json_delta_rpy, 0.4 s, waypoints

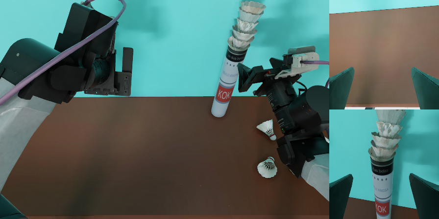R 438 -230 363, 95 20 23, 21 -98 0, 87. L 368 149 364, 75 2 -66, -4 -100 -8, 87. Camera -7 -2 770, 59 2 -81, 1 -100 -1

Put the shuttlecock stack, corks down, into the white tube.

{"right": {"position": {"x": -3.9, "y": -1.2, "z": 13.2}, "rotation": {"roll": 0.5, "pitch": -1.5, "yaw": 0.0}}, "left": {"position": {"x": 0.0, "y": 0.0, "z": -0.1}, "grip": 1.00}}
